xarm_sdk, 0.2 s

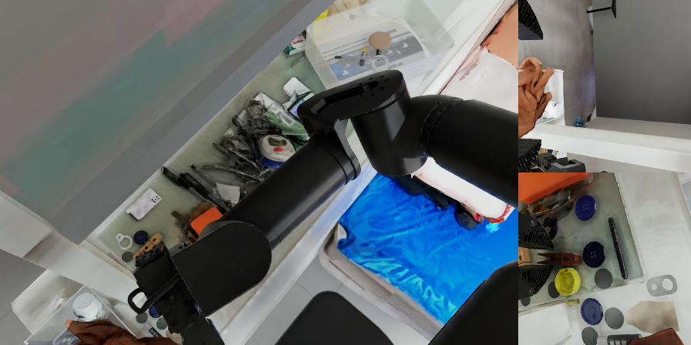R 410 20 19, 39 -12 -91, 29 96 0, 17. L 271 232 172, 96 -12 -25, -12 -99 1, 105. Camera 180 36 773, 26 -31 -91, -76 -65 0
right.set_servo_cartesian([410.5, 20.3, 18.6, 180.0, 24.0, 162.9])
right.set_gripper_position(139)
left.set_servo_cartesian([271.3, 232.0, 172.4, 178.8, -75.4, -6.0])
left.set_gripper_position(850)

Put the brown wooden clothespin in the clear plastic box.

right.set_servo_cartesian([409.9, 21.5, 18.7, 179.9, 23.9, 163.0])
right.set_gripper_position(0)
